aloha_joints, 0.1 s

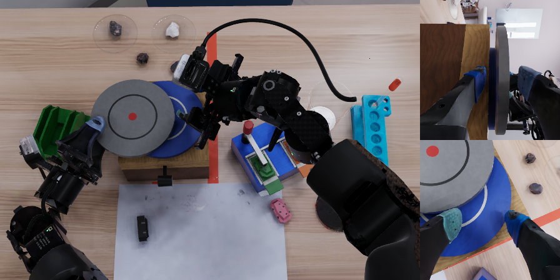R joints 48 10 -58 49 29 33 -27, 401 44 129, 33 63 -70, 92 -40 7, 45. L joints -17 -4 -50 39 -77 -37 69, 364 186 118, 88 -48 0, 0 0 100, 31. Camera 29 10 901, 36 0 -93, -1 -100 0
[-0.299, -0.063, -0.873, 0.683, -1.336, -0.651, 1.209, 0.33, 0.842, 0.171, -1.004, 0.856, 0.514, 0.574, -0.475, 0.47]

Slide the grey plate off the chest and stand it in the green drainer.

[-0.293, -0.054, -0.876, 0.707, -1.328, -0.633, 1.210, 0.00, 0.827, 0.295, -0.965, 1.013, 0.586, 0.595, -0.561, 0.47]
